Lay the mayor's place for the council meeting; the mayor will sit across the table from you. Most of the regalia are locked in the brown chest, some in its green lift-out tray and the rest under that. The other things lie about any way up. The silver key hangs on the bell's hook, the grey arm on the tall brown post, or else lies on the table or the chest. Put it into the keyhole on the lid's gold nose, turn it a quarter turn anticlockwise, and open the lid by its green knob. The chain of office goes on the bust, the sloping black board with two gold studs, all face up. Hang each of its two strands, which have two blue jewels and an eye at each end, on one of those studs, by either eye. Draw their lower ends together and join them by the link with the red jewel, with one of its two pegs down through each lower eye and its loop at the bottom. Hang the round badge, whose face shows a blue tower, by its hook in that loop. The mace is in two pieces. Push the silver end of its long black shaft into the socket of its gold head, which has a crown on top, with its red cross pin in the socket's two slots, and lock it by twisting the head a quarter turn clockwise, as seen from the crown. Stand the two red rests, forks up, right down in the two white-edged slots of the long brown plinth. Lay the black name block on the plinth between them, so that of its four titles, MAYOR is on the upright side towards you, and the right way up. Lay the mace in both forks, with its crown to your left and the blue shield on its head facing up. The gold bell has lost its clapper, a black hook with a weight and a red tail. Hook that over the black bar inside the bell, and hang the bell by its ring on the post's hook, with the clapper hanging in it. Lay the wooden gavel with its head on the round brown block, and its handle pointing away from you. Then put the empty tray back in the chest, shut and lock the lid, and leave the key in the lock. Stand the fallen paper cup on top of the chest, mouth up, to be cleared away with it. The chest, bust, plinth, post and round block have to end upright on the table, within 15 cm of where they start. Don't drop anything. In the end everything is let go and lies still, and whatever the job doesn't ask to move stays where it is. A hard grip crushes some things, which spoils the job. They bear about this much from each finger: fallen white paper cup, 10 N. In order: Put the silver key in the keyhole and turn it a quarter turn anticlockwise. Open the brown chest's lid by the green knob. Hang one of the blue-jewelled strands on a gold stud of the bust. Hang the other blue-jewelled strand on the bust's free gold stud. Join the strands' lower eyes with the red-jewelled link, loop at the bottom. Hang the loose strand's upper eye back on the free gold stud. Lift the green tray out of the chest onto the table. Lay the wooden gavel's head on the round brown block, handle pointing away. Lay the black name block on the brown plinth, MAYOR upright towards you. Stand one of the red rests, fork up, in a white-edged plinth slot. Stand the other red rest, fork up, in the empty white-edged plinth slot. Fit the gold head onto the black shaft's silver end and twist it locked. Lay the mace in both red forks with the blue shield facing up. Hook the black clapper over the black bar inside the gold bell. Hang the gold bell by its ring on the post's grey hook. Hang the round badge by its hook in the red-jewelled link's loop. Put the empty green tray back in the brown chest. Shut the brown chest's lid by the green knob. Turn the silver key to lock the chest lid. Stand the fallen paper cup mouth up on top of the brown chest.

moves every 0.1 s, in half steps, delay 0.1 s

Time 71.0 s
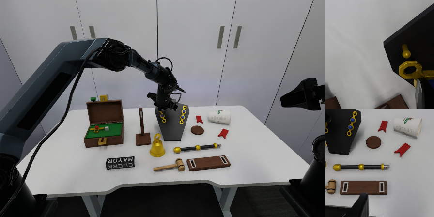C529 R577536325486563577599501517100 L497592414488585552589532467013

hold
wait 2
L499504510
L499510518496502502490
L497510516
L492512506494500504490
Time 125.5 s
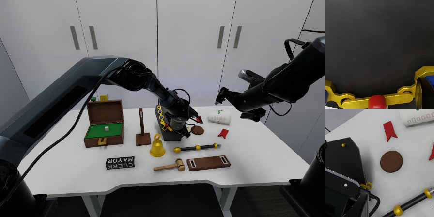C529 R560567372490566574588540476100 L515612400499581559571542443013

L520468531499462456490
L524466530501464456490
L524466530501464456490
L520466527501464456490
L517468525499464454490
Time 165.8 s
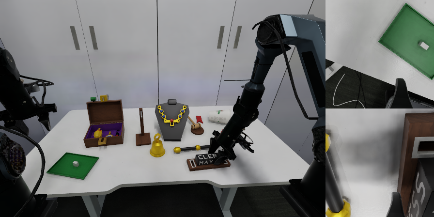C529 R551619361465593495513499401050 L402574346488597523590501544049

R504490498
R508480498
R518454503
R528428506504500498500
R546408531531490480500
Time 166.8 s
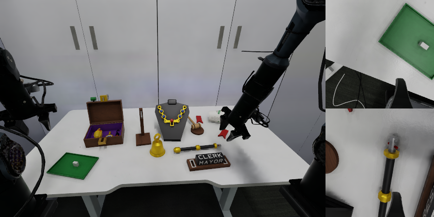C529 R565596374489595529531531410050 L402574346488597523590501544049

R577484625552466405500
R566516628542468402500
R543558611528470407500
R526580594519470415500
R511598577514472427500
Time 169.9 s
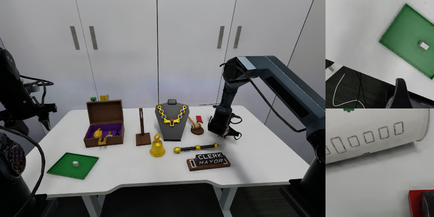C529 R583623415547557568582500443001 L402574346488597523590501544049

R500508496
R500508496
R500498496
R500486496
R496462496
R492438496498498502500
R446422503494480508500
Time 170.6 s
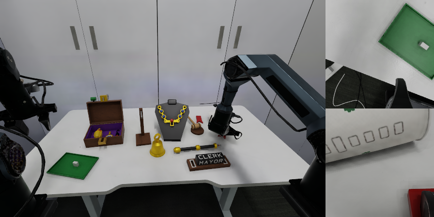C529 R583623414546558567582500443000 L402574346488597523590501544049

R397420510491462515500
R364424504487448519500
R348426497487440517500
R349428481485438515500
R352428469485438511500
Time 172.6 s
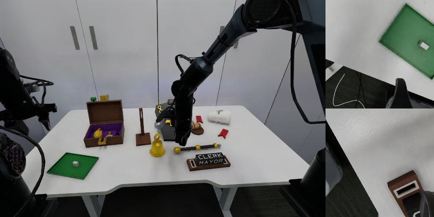C529 R521601359511599501527496596000 L402574346488597523590501544049

R568554502490432405500
R544550507496452432500
R520552503498470460500
R504532500499486484500
R498512502500494496500
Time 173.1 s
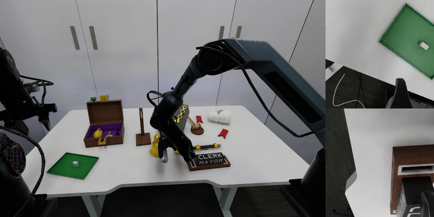C529 R531615358556583506490500599000 L402574346488597523590501544049

R496496500
R496494500
R496494500
R496494500
R496494500
R498494500
R498496500
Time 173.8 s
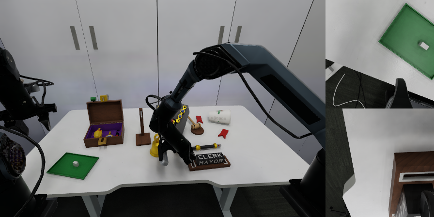C529 R531616358557582507488500599000 L402574346488597523590501544049

R498496500
R500496500
hold
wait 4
R494496492499508510514
R489490487499518524506
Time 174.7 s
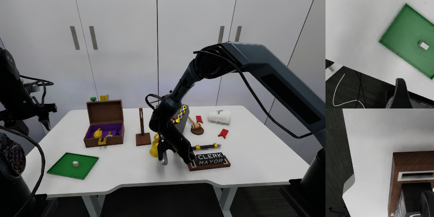C529 R531615358557582507488499599002 L402574346488597523590501544049

R463470482503540554506
R439452478505560580500
R424438497512574593510
R415432517518580595507
R421438547525586590511
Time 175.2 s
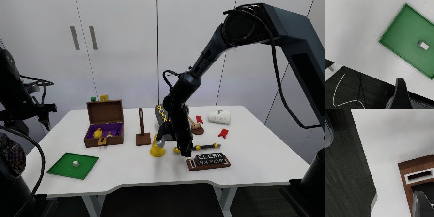C529 R523606355520598499519497598014 L402574346488597523590501544049

R430444572527590586508
R454460605529598576512
R476470631532602568508
R515484649537606556514
R545492657537606546511
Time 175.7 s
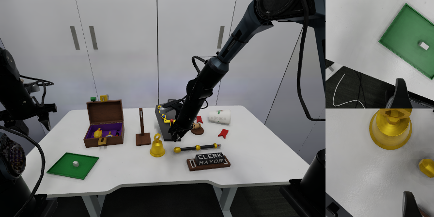C529 R514598367476596517568504573031 L402574346488597523590501544049

R579508649538602532512
R604524636535598522507
R625538616531590510500
R636544600530584502500
R645550581528580496500
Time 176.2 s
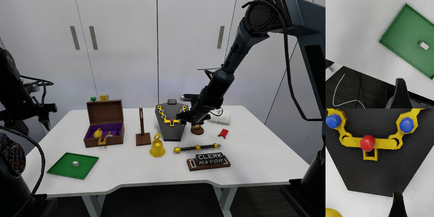C529 R527600394480581555598512517047 L402574346488597523590501544049

R650552569529576492500
R655552555529574486500
R660550546529572482500
R665546526530570476500
R668542512530568472500
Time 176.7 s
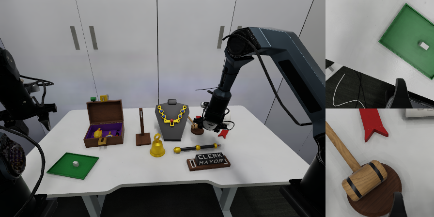C529 R559613406522570568594504465047 L402574346488597523590501544049

R633540522523548477500
R600536536517530485500
R556520533510514493500
R531506520508508496500
R515498511506504496500
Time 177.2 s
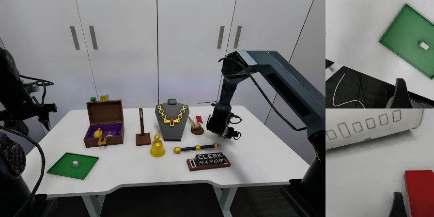C529 R580622410546560565582500443047 L402574346488597523590501544049

R510498509506502496500
R510498507506502496500
R510498505506502496500
R510498505504502496500
R508498504
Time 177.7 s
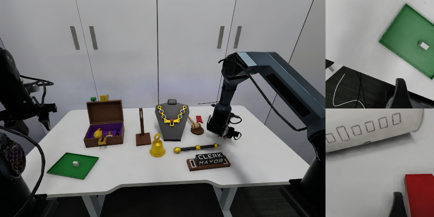C529 R581622411546559566582500443047 L402574346488597523590501544049

R506498502
hold
hold
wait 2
R504508504
R509516511
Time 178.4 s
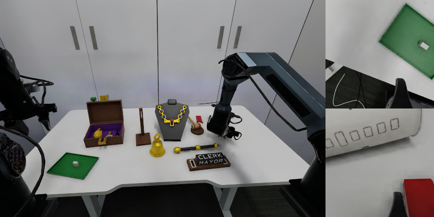C529 R581621411547558567582500442047 L402574346488597523590501544049

R511520517
R513518519
R507512514
R500508506
R496506502
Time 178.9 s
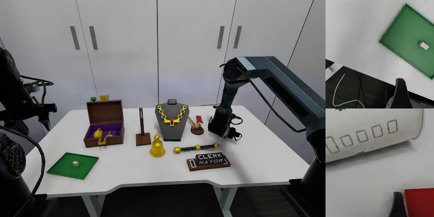C529 R584624414548557567581501441047 L402574346488597523590501544049

R494506500
R494506500
R494504500
R494504500
R496502500
hold
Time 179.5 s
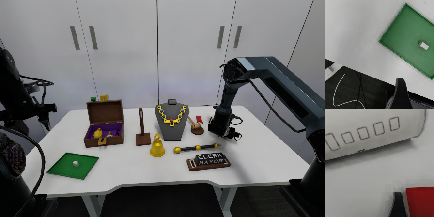C529 R584625414548558566581500441047 L402574346488597523590501544049

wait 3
R498502500
R498504500
R500504500
R500506500
R500508498
R500508498
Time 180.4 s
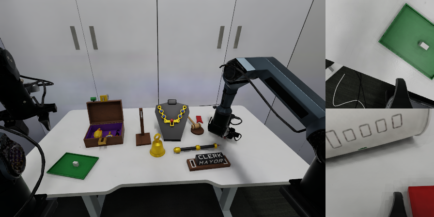C529 R584625414547558566581500442047 L402574346488597523590501544049

R500508498
R500510498
R500510496
R500510494
R500510494
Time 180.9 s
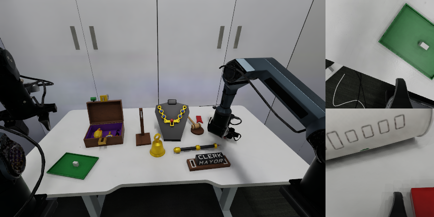C529 R584625415547557567581501442047 L402574346488597523590501544049

R500510494
R500500500
R500500500500500500500
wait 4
R500500500500500500460
R500500500500500500460
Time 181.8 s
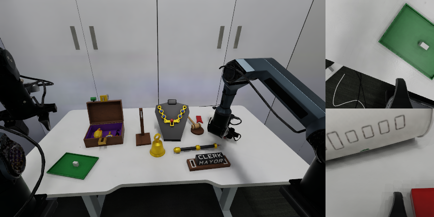C529 R584625415548557567581500442040 L402574346488597523590501544049

R500500500500500500468
R498500500500500500471
R498500500500500500471
R500500500500500500471
R500482500
R500464500
R500450498
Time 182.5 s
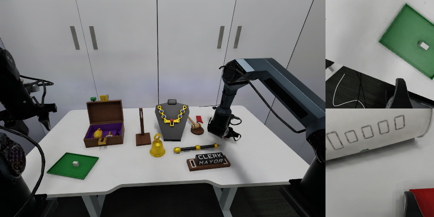C529 R584625415548557567581500442029 L402574346488597523590501544049

R502436502
R502448504
R504464504
R504478502
R504482500
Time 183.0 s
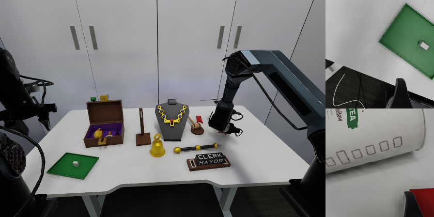C529 R583619415547558567582500442029 L402574346488597523590501544049

R504482502
R504480502
R502484502
R502488502
R502494502
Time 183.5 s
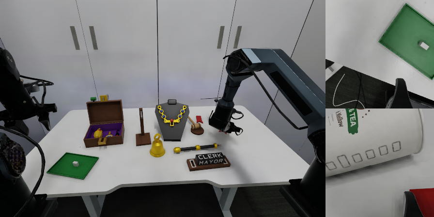C529 R584618415547558567582500442029 L402574346488597523590501544049

R502496502
hold
hold
hold
hold
hold
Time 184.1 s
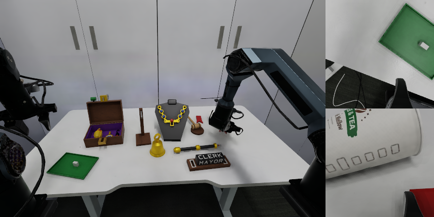C529 R584617415548557567581500442029 L402574346488597523590501544049

hold
R482492503498494504490
R464486504496486506490
R420470505491470513490
R382460503485454519490
R358452495481444519490
R351448485481440519490
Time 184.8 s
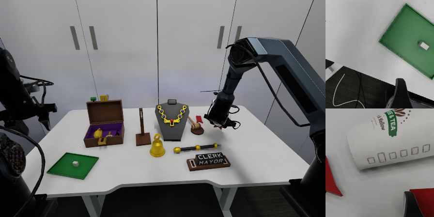C529 R572610416533562571589505455029 L402574346488597523590501544049

R353450471479438515490
R356452459479436511490
R361454444478434507490
R364458432476432503490
R371464416474428496490
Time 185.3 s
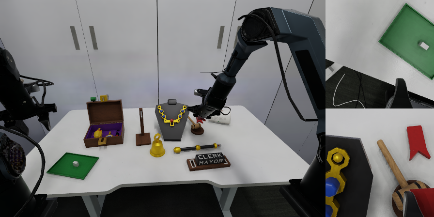C529 R542598411496572569599511495029 L402574346488597523590501544049

R380472403472426492490
R393482385471422484490
R404490372469418478490
R426500357466412468490
R447508349464408458490
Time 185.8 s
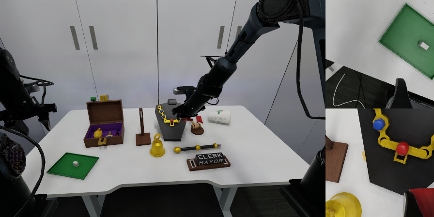C529 R519591390470584545589508545029 L402574346488597523590501544049

R481520357465410446490
R506526368468412438490
R534542394470418428490
R553554411473420422490
R572572438473424412490
